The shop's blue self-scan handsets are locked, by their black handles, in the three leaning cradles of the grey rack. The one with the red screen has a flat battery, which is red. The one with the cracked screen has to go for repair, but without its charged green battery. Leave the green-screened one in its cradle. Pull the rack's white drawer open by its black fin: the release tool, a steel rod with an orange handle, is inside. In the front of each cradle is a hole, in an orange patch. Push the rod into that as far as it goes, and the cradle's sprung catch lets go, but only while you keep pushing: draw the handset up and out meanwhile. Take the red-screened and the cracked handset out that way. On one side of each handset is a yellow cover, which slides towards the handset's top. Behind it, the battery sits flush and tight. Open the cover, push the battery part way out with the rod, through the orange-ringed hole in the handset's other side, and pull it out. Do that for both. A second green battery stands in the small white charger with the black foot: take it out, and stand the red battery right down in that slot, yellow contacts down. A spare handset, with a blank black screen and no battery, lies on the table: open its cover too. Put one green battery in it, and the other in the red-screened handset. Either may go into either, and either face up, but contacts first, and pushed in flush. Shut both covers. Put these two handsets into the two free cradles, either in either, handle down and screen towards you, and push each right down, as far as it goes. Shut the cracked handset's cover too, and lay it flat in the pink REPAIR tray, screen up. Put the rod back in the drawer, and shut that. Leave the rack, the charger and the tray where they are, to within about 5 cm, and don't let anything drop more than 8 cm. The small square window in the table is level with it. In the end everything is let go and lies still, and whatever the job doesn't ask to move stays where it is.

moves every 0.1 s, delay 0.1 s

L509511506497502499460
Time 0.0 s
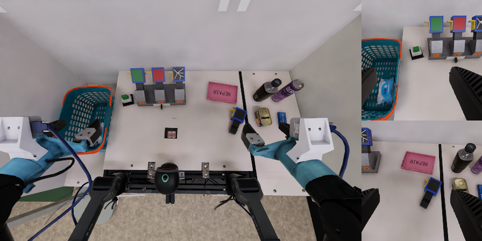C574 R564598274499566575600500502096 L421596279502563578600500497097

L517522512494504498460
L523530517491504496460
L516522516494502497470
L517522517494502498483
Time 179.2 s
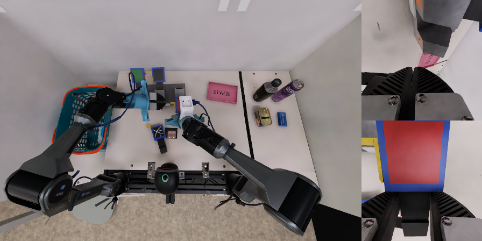C574 R500648302484585550599513509036 L479639313566571526502464593005

R502484542511504498490 L488503502506506511540
R502483542512503498490 L489505501507507513540
R501482543512503498490 L490505501507508514537
R501483542511503498490 L490504501507508514522
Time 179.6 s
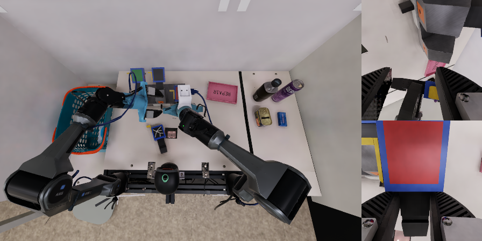C574 R500643315487579560599510508036 L476642312559577523513462592065

R501482543511504498490 L489504502507507513508
R502481543512504498490 L489505502507507513500
R503481541512504498490 L490505503507507513500
R503481542512503497490 L490505503507507513500
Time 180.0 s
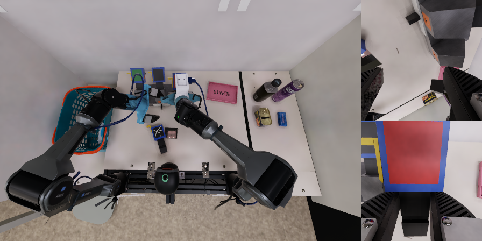C574 R498638328490571570599508507036 L474646309550584521529461587079

R502481544512503497490 L489504503507507513500
R502482542512503497490 L489503504507507513500
R502488543511504497490 L489504504507508513500
R503494545510504497490 L489504504507508513500
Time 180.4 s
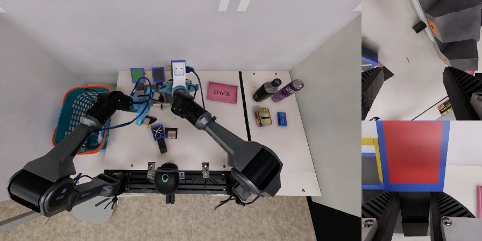C574 R497633341493562578600504506036 L472649307540589520544462582079

R503498542509503497490 L490504504506507512500
R505514530503502497490 L490505503506508513500
R505527518497502498490 L490506502506508514500
R505530510495502498490 L490506503505508513500
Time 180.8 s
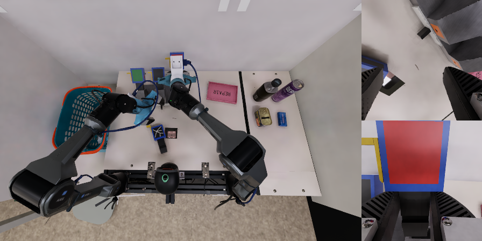C574 R497636353496557582600501504036 L470651306531593521557464574079

R506521506496502499490 L489509502505509514500
R505509504 L487511501505511516500
R504500501 L487514499506513518500
R504497498 L486516499506514519500
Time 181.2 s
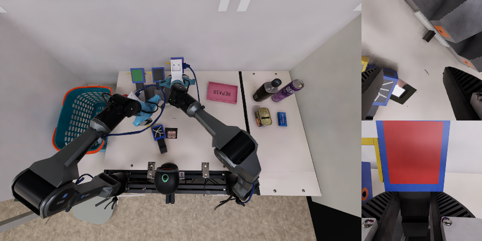C574 R497645354497562579600500503036 L468653304519595523571470564079

R504497498 L487516499505514519500
R504497499 L487515501505513519500
R504495500 L490510503504509513500
R504494500 L491510503504508512500
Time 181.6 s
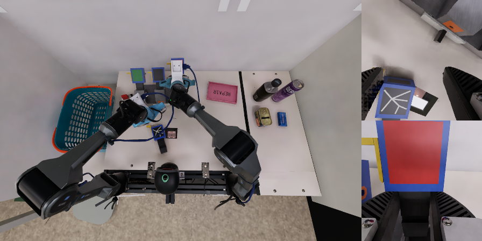C574 R497646354497562578600501503036 L465658302503596526586484548079

R504494500 L491509503504507511500
R504494500 L492510503504508512500
R504494500 L494507505503505508500
R503496500 L495506506503505508500
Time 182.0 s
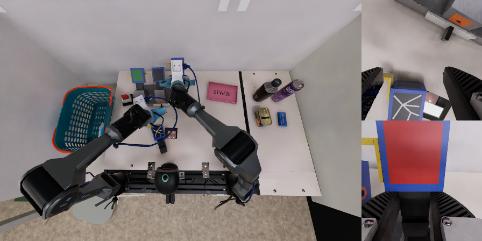C574 R497645354497561579600501503036 L463660301496596528591492540079

R502498500 L495507506503506509500
L495509505503508510500
R502501499 L494508504502507509500
L495505505502504506500
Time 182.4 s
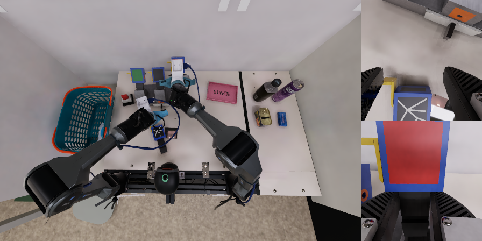C574 R497644354497561579600501503036 L463662301491595531595499533079

L496502506502501503500
L497501506
L497501506
L497501506
